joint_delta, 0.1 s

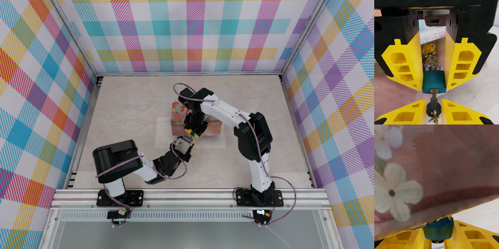R joints 43 117 101 -74 -10 72, 272 -20 117, -11 13 -98, -51 -86 -6, 24. L joints -65 101 21 68 -35 -2, 240 0 111, 85 -50 -17, -52 -85 -8, 13. Camera -167 -3 959, 50 1 -87, 0 -100 -1

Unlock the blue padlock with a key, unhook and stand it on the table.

R503499498505483503489 L508503510501501499487
